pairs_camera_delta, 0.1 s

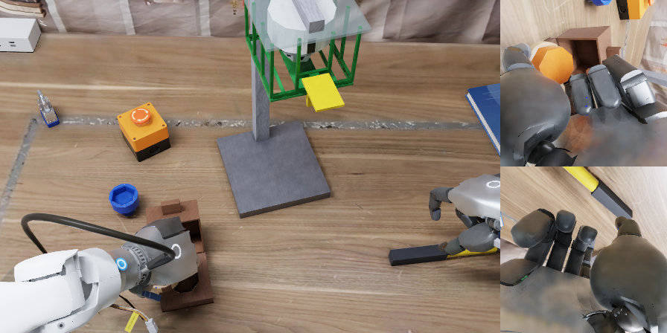R 303 101 917, -14 52 84, 4 85 -52, 40, tips -52 -134 240, -50 -185 240, -11 -127 172, 11 -127 167, 23 -134 139. L -143 162 914, -43 10 90, 73 -55 41, 53, tips -79 134 221, -79 202 222, -32 148 127, -13 150 125, 2 166 111. Camera 892, -2 -61 -80

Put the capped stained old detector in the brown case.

R: position x=+0 y=+0 z=+0 rotation rx=+0.0 ry=+0.0 rz=-0.1 grip=+2 thumb thumb_x=+0 thumb_y=+0 thumb_z=+0 index index_x=+0 index_y=+0 index_z=+0 middle middle_x=+0 middle_y=+0 middle_z=+0 ring ring_x=+0 ring_y=+0 ring_z=+0 | L: position x=+11 y=-5 z=+1 rotation rx=+0.1 ry=+0.3 rz=+0.2 grip=-19 middle middle_x=+0 middle_y=+0 middle_z=+0 ring ring_x=+0 ring_y=+0 ring_z=+0
